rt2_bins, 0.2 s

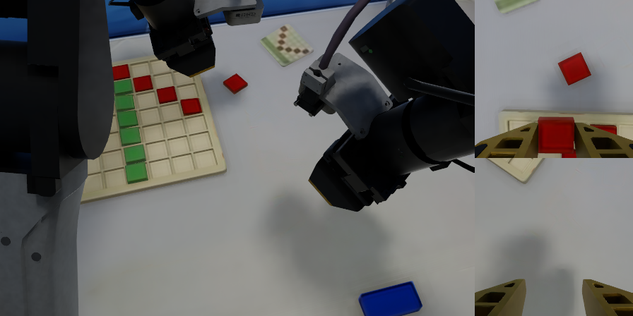R 213 -84 90, 40 29 -87, 57 -82 -1, 40. L 435 14 57, 7 -33 -94, -100 1 -7, 23. Camera -40 95 546, 53 -15 -84, -27 -96 0

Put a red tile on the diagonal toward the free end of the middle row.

0 128 128 128 128 128 128 145 127 169 127 132 128 128 255
